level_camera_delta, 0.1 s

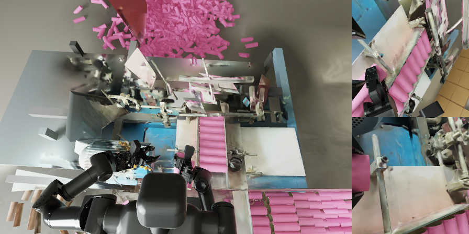R 34 1225 248, -12 82 57, 96 25 -16, 49. L -108 1121 248, 80 50 34, 52 -28 -81, 58. Camera 1576, 0 92 39, 100 -1 0

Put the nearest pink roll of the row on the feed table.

R496531503491493484487 L500500500500500500499
